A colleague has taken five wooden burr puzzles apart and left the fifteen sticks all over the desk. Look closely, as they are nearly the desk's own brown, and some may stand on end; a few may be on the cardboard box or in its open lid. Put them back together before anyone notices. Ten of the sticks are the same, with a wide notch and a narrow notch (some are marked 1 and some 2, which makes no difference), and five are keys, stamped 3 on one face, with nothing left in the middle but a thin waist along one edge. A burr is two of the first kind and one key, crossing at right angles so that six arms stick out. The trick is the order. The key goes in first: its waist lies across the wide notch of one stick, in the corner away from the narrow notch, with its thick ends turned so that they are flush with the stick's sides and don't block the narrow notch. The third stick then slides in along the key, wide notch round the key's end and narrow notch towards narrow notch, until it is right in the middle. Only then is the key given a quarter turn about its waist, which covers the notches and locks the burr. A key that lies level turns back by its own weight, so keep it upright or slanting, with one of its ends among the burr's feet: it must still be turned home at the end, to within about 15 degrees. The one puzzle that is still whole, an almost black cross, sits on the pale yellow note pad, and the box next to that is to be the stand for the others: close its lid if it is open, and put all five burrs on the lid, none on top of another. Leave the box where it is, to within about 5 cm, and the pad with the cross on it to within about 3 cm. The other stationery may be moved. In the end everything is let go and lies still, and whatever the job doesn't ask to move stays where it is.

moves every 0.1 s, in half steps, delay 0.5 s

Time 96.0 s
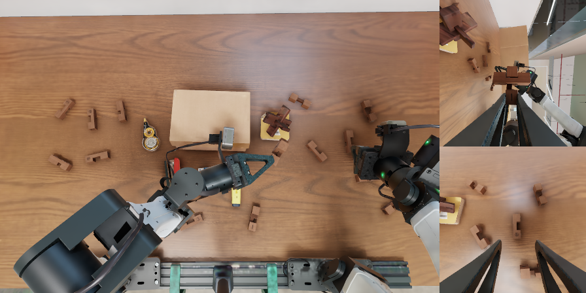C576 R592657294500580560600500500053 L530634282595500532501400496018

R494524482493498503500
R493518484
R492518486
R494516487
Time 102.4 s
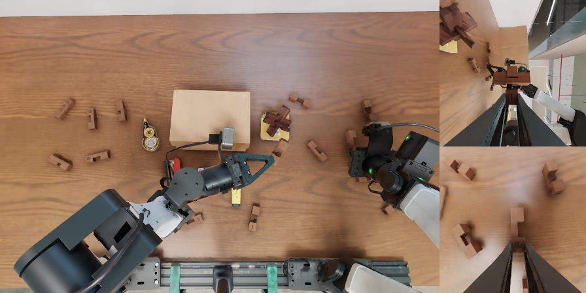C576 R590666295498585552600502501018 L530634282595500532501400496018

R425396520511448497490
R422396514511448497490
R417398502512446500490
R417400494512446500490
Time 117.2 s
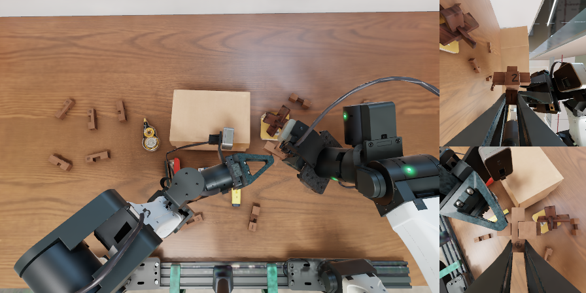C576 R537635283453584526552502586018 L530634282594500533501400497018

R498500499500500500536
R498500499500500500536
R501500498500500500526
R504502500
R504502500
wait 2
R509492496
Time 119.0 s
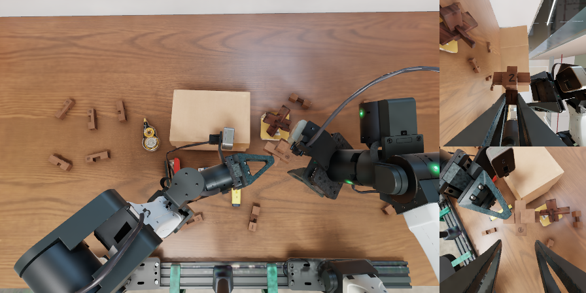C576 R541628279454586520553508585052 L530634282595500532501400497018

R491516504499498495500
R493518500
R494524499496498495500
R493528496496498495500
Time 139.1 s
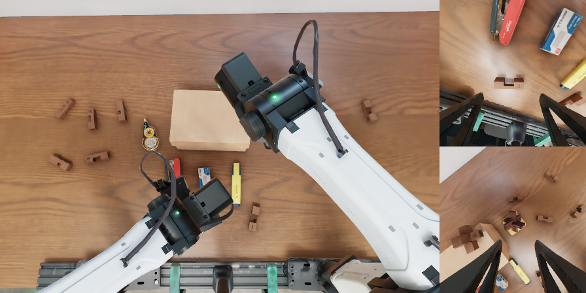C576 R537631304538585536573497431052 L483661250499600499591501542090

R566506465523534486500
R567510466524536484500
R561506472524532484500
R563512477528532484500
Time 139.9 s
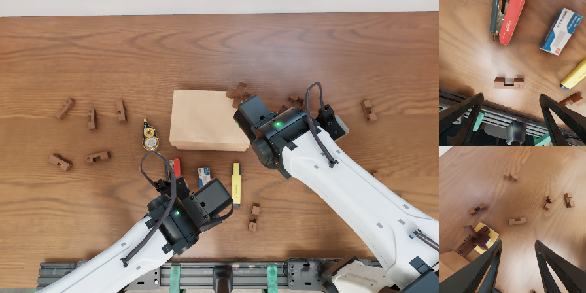C576 R555643290561576522545490411052 L483661250499600499591501542090

R561532488522522478500
R564536487518518478500
R566536491515514479500
R567536489511512478500
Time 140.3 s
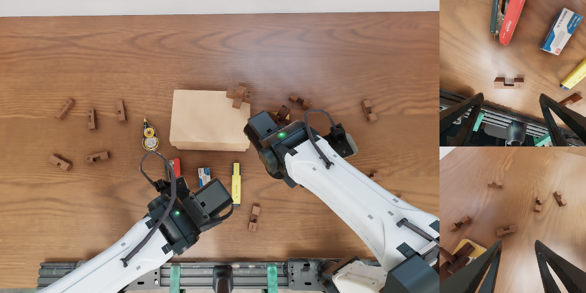C576 R563649286569570520532496405052 L483661250499600499591501542090

R550522490507506481500
R543508486503506483500
R540502484502506485500
R539502482499506486500
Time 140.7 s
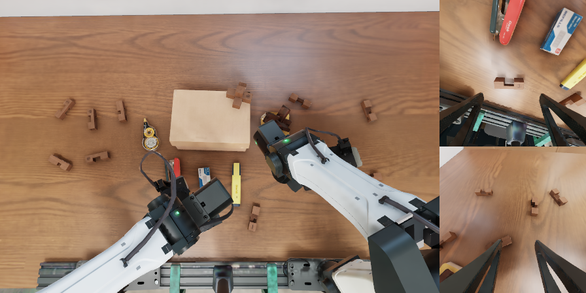C576 R573658284576563517520502402052 L483661250499600499591501542090

R534500483500504488500
R529498487502504489500
R525496489502502489500
R524496491501502491500
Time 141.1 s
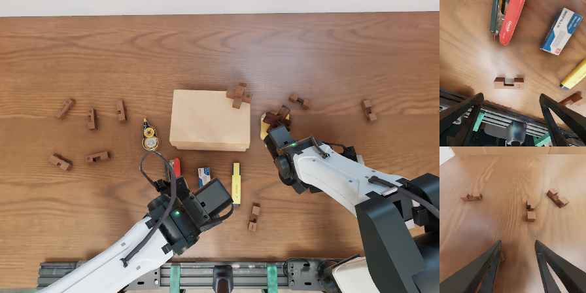C576 R580664282580559513515501401052 L483661250499600499591501542090

R522494490501500491500
R521494492499500490500
R521494492499500490500
R516492496501500491500
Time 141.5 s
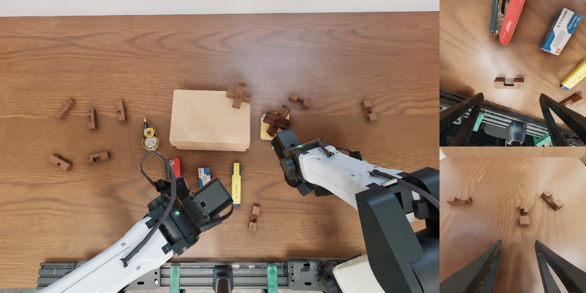C576 R583666279582557509511499401052 L483661250499600499591501542090

R513490498501498491500
R510488499501496491500
R508488498502496492500
R507488500502496492500
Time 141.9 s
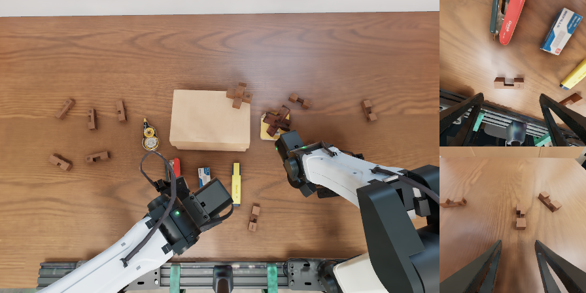C576 R586667278582557506509498400052 L483661250499600499591501542090

R507488500502498492500
R505488503503498495500
R503490502
R502492501
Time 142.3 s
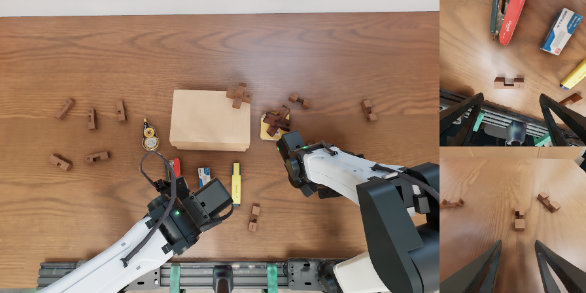C576 R586667278583556506509497400052 L483661250499600499591501542090

R501494503
R500496504
R499496502
hold
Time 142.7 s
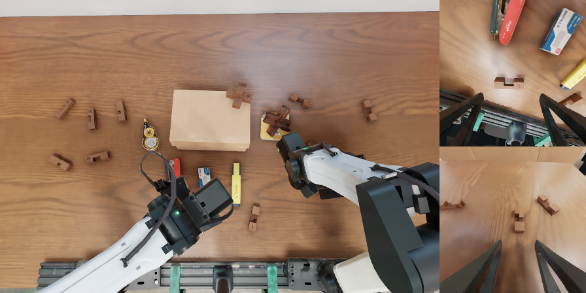C576 R587667277584554507510497401052 L483661250499600499591501542090

hold
hold
hold
hold
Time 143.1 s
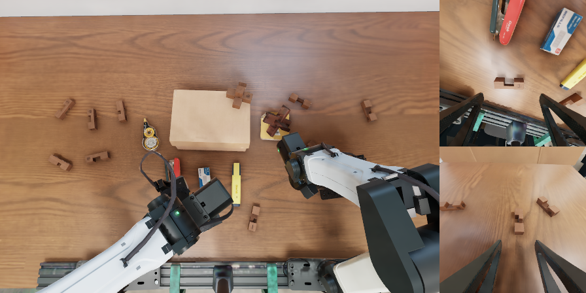C576 R587666278584553507510498401052 L483661250499600499591501542090

R519510492498502499500 L495522490498504503500
R534516486 L490540482497508505500
R540516480493502496500 L486548477496508507500
R535514484489500496500 L487546483496506507500
R527514493489498496500 L490540489497504505500
R525514494489496496500 L492532493497504505500
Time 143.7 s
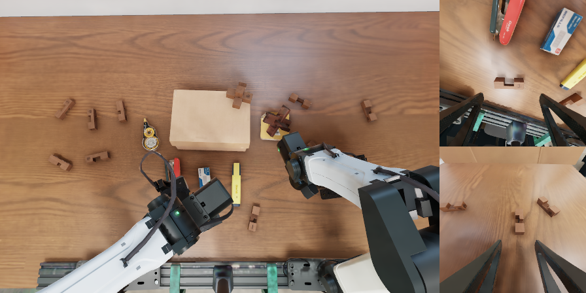C576 R588666278584554508509500400052 L483661249499600499591501541090

R520516491488496497500 L492528493497504505500
R515514490486496496500 L494522494
R508510498490496497500 L498516499499502502500
R505508508494496499500 L502512504502498501500
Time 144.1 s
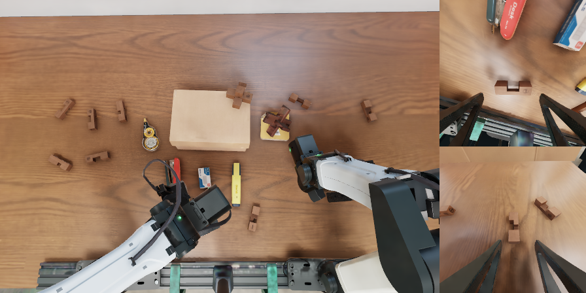C576 R594669276584554505506500400052 L482668247498600498592502539090

R504510509497496501500 L505512508503498499500
R504510512 L502512508500496500500
R502508504 L497510505
R502508501 L496510502
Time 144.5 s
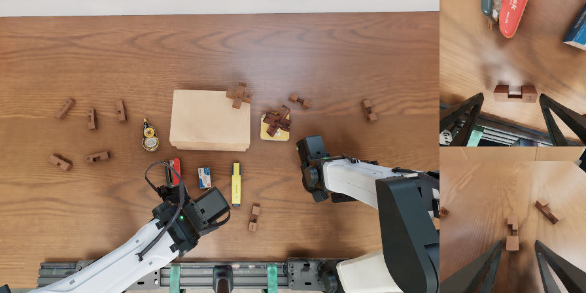C576 R596670276584554506508498400052 L481671247498600498592503538090

R500508500 L496508502
R500508500 L496508502
R500508500 L496506502
R500508500 L496506502
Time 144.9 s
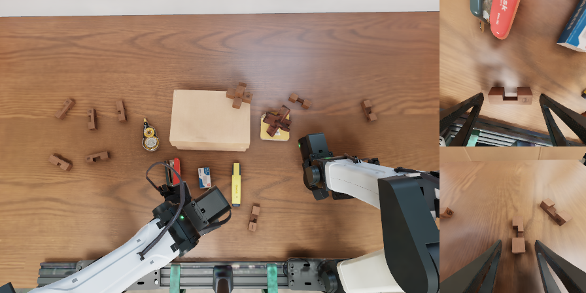C576 R597671277584554507509500400052 L483671248500600499592501538090

R500508500 L499506502
R499506502
R500502504
R500500504
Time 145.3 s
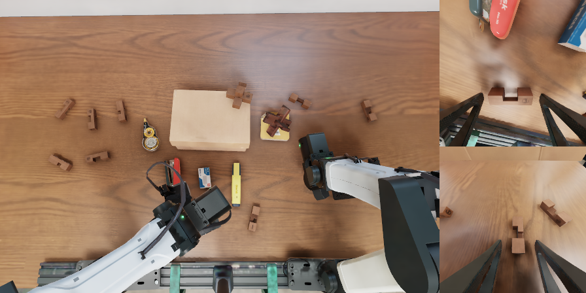C576 R597671277584554507509499400052 L483672248499600499592501538090

R499500506
R499500506
R499500506
R500498504
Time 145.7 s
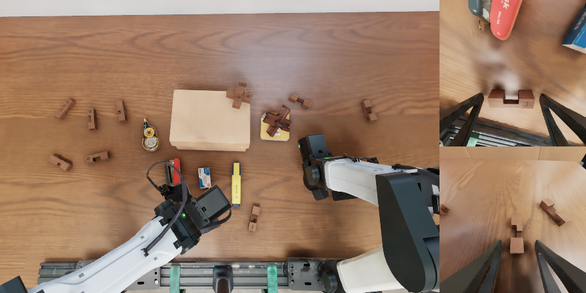C576 R597672277584554506509497400052 L482672248498600498592502539090

hold
hold
hold
R499500502503500499460 L499498502501500498460
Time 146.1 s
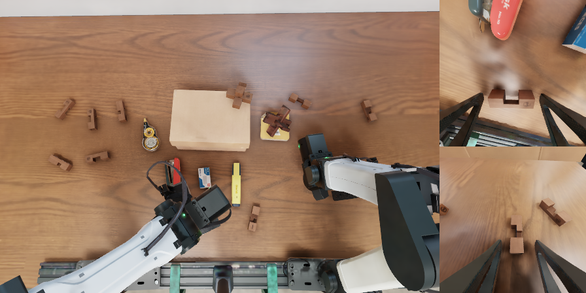C576 R597672277584554506509497400052 L482672248498600498592502539090

R499500502503500499460 L500498500500500500460
R500500500502500501468 L500498500500500500460
R500500500500500500483 L500498500500500500460
R499500497500500500483 L500498500500500500460
R499500497500500500483 L500498500500500500460
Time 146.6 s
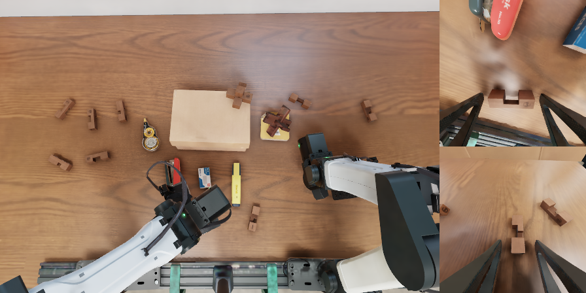C576 R597672277584554506509497400033 L482673248499600498592502539069

R499490497 L500488500
R501480498 L502478501
R500458500 L503458502
R498438503 L512438507505500496490
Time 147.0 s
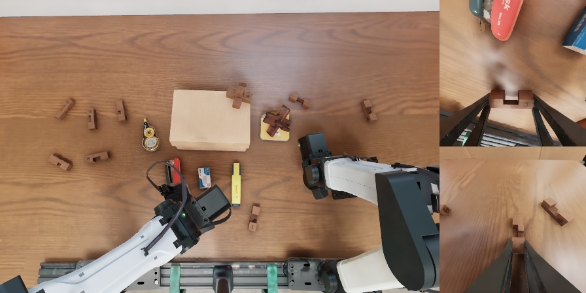C576 R597672278584554507509498400018 L482672248499600498592502539061

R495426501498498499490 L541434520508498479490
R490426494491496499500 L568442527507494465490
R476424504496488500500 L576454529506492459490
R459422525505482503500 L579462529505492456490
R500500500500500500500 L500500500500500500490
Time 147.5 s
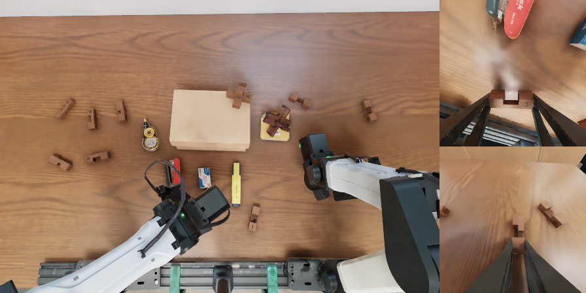C576 R597667277584553506509496401003 L481668246496600496592505540061

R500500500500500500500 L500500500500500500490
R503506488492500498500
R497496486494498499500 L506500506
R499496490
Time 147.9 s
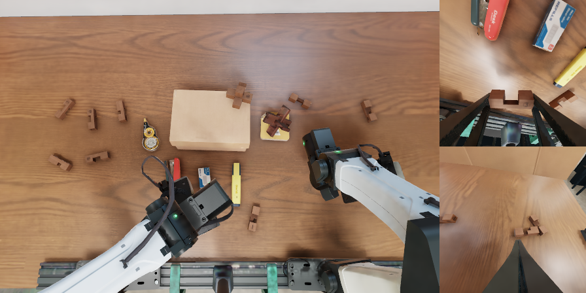C576 R595655276585553506513489402000 L490662251513599502590487542061

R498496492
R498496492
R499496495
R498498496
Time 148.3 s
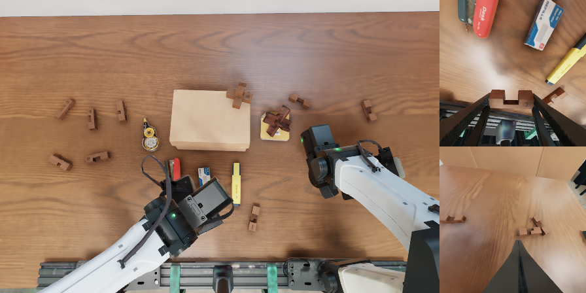C576 R595655277585553506513490401000 L490662251513599501589488543061

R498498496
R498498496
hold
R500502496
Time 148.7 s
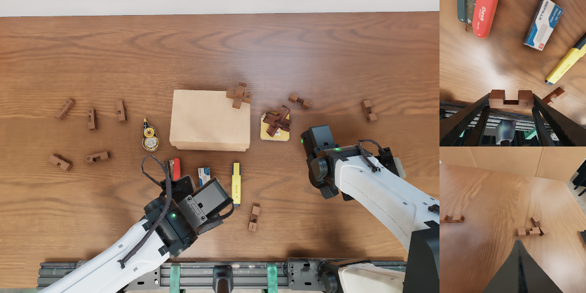C576 R595655276585553505513489401000 L490662251514599501589487543061

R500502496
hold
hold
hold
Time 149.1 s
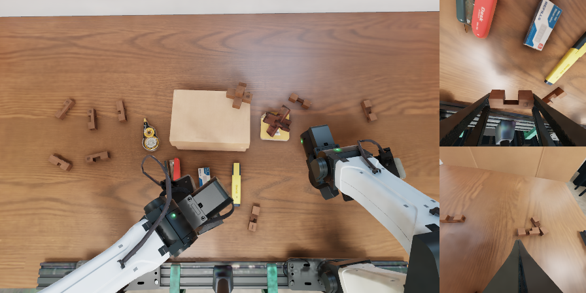C576 R595655276585553506513489401000 L490662251514599501589487543061

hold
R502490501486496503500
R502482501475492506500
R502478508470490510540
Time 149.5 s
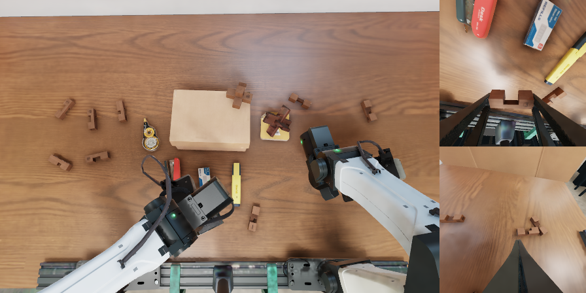C576 R595655276585553505513489401000 L490662251514599501589487543061

R501476522470490515540
R504480524469490516536
R506484520465488519513
R506490518463486519506
R506492518462486521500
R506494518462484524500
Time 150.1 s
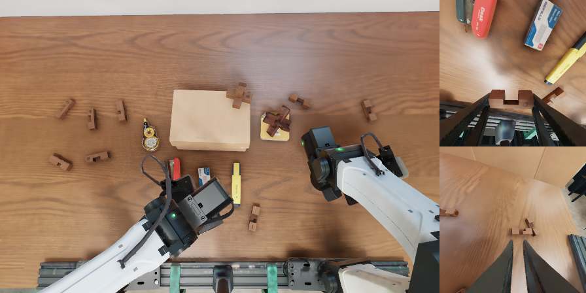C576 R595652274584555501518474405039 L490662251514599501589487543061

R506498518461482526500
R505502515458482526500
R505504515458480526500
R505508515460480527500
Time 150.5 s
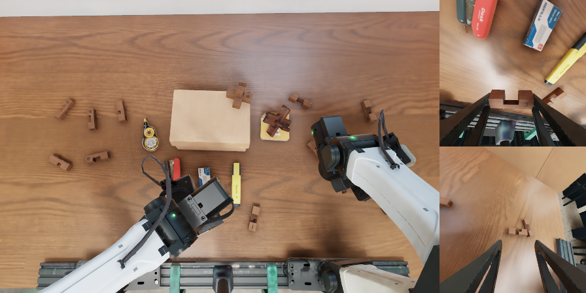C576 R596650274579561494525458413052 L490662251514599501589487543061

R505510515459478529500
R505512515461478530500
R507512516462476533500
R505512515463476534500
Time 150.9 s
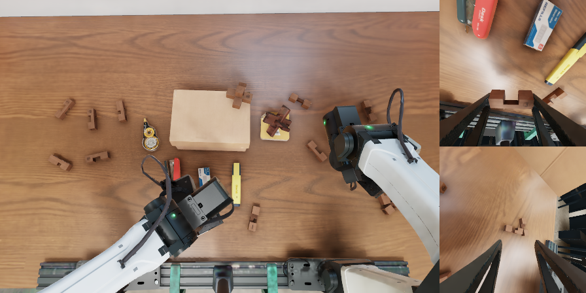C576 R597649275573567487536446424052 L490662251514599501589487543061

R505512515465474535500
R504514516467474536500
R507516516468474537500
R507516516470472538500
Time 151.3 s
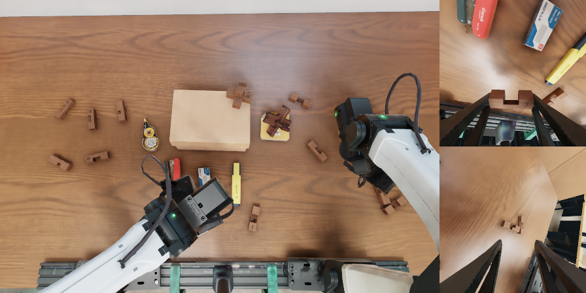C576 R598650274566573480550438440052 L490662251514599501589487543061

R505516515472472539500
R504516516474470540500
R505518519475470541500
R506518518477468542500
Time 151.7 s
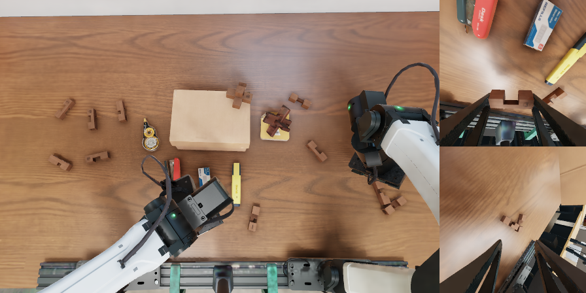C576 R599650275557578474565438457052 L490662251514599501589487543061

R506518518480468541500
R506520518481468543500
R506520518483468544500
R508522519485466545500
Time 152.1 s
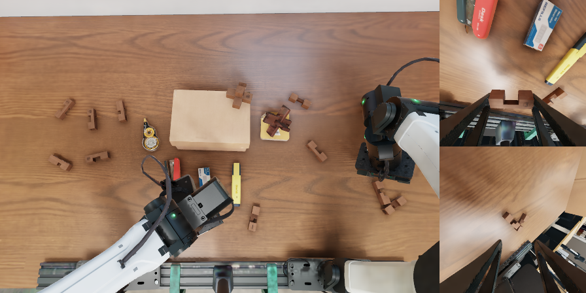C576 R600652275547583469580445475052 L490662251514599501589487543061

R508522519488466544500
R506522520489464545500
R506524520491464546500
R508526521495466544500
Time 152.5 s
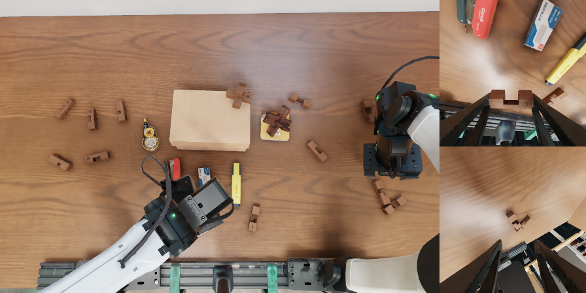C576 R602654275536587466591459492052 L490662251514599501589487543061

R509526520497468540500
R506522520499476532500
R506522518501482526500
R507522516503486523500
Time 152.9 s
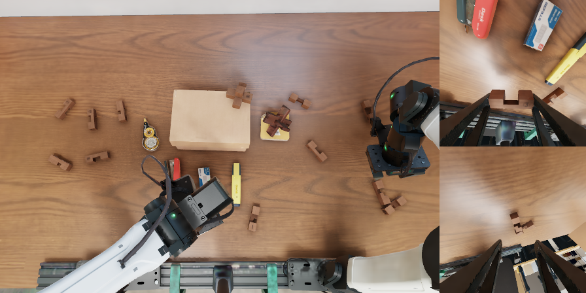C576 R603656275525590465597476509052 L490662251514599501589487543061

R508524514504490521500
R509526512503490518500
R506522513504492516500
R503520514503496514500
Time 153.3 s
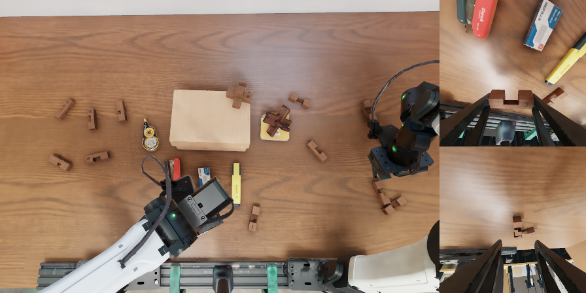C576 R604658275517592464597491521052 L490662251514599501589487543061

R503516514503498511500
R503516514504500509500
R503514514505500508500
R503514514505500508500
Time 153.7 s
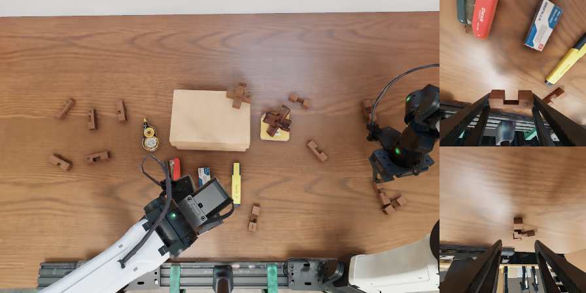C576 R605660275513592464596497526052 L490662251514599501589487543061

R503510514503500507500
R503506511
R503500511
R501498505
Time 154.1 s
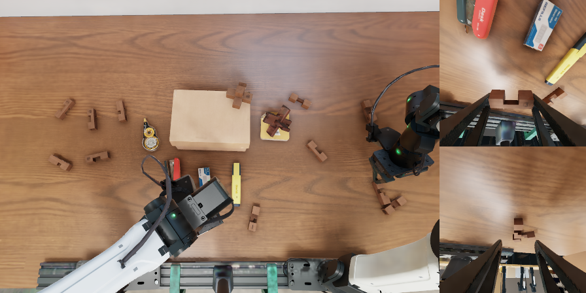C576 R605661275512592464596498527052 L490662251514599501589487543061

hold
hold
hold
R504518489497502501500
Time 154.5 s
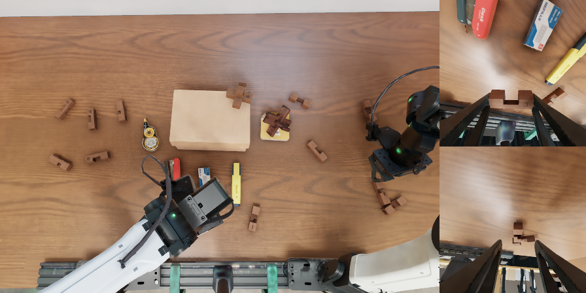C576 R605662276509593464596501527052 L490662251514599501589487543061

R508534479496504500500
R505542468492504502500
R497538458488502504500
R493536461488500504500
R493532465492500502500
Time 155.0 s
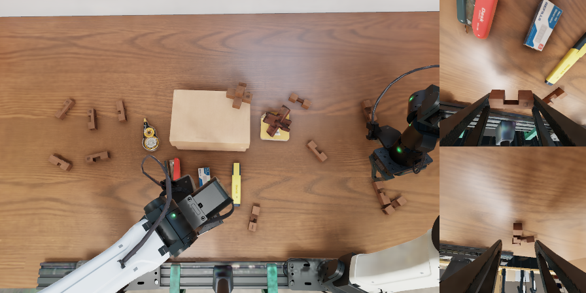C576 R606662277509594466596501527052 L490662251514599501589487543061

R492530467492500502500
R492526467490500501500
R492524470490500501500
R491520476493498500500
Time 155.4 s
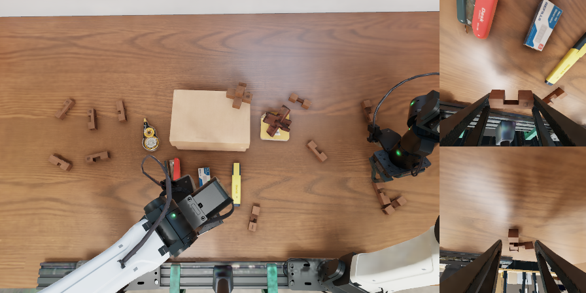C576 R608667275508594466597501524052 L490662251514599501589487543061

R491516483496498500500
R489512487497498501500
R489510484
R486508480495498501500
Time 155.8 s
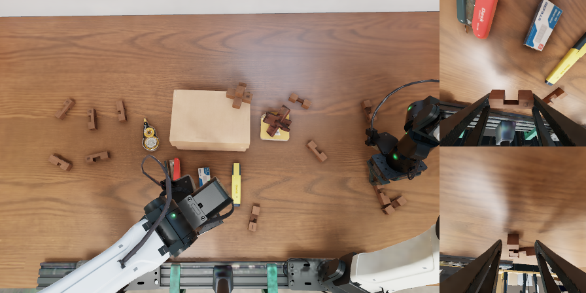C576 R608671274508594466597501524052 L490662251514599501589487543061

R486508480493498503500
R486508480493498503500
R486506480493498503500
R486506480493498503500
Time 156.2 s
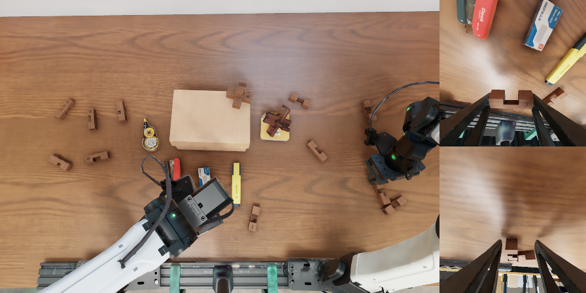C576 R608672275509594468597499524052 L490662251514599501589487543061

R490504485
R495502492
R498500496
hold
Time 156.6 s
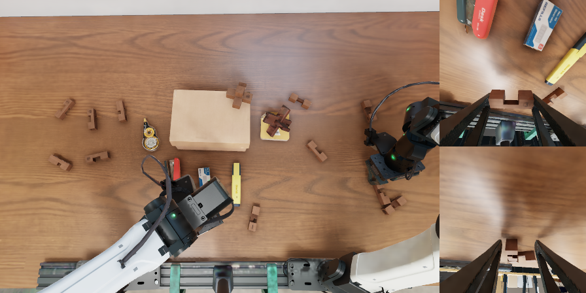C576 R608672275508594467597500524052 L490662251514599501589487543061

hold
hold
hold
R500500500501500498460
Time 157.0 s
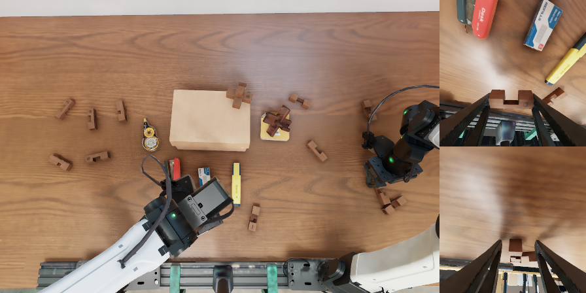C576 R607673273508594466597501524052 L490662251514599501589487543061

R500500500501500498460
R498498499500500500469
R499498502500500500483
R499498502500500500483
R501498503501500498483
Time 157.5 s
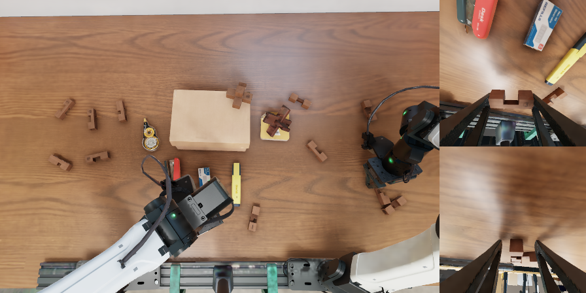C576 R607673273508593465597501525032 L490662251514599501589487543061

R501488503
R501478503
R500458504
R500436507
